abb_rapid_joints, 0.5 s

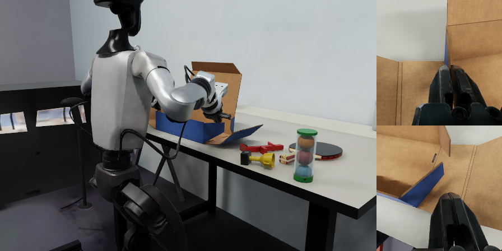R joints 7 -59 -17 -42 87 58 -20, 241 -172 89, 69 31 -65, 35 -93 -8, 0. L joints -6 62 -15 -29 -70 25 30, 315 181 72, 87 -14 -47, -15 -99 1, 2. Camera -491 -902 317, 62 75 -23, 77 -64 0
T_ROB_R: MoveAbsJ [7.3,-59.1,-17.4,-42.5,87.3,57.6,-19.7], vmax, fine, tool0;
T_ROB_R: g_MoveTo 0.0;
T_ROB_L: MoveAbsJ [-6.4,61.6,-14.7,-29.1,-69.9,24.8,30.3], vmax, fine, tool0;
T_ROB_L: g_MoveTo 2.3;

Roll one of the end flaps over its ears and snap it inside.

T_ROB_R: MoveAbsJ [14.0,-58.3,-33.6,-28.0,90.4,56.0,-6.0], vmax, fine, tool0;
T_ROB_L: MoveAbsJ [-5.7,62.0,-15.0,-28.7,-69.5,24.7,28.9], vmax, fine, tool0;
T_ROB_L: g_MoveTo 0.0;
